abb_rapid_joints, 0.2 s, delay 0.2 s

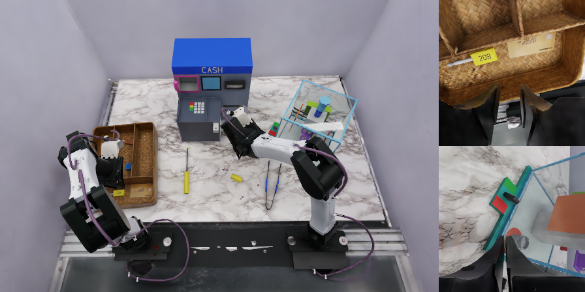R joints 42 111 70 -16 56 -2, 394 -138 98, 78 -41 -47, 6 -70 71, 2. L joints 32 77 55 -63 17 35, 185 391 107, 21 -18 -96, -7 -98 17, 23. Camera -160 21 979, 49 1 -87, 0 -100 -1
T_ROB_R: MoveAbsJ [41.6,110.8,70.4,-15.5,56.5,-2.4], vmax, fine, tool0;
T_ROB_R: g_MoveTo 2.0;
T_ROB_L: MoveAbsJ [31.9,76.9,55.2,-62.8,16.7,34.7], vmax, fine, tool0;
T_ROB_L: g_MoveTo 23.4;

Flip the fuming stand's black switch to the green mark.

T_ROB_R: MoveAbsJ [37.2,118.6,67.5,-2.5,54.2,-24.9], vmax, fine, tool0;
T_ROB_R: g_MoveTo 2.8;
T_ROB_L: MoveAbsJ [27.8,78.4,56.6,-65.8,12.6,54.0], vmax, fine, tool0;
T_ROB_L: g_MoveTo 23.6;
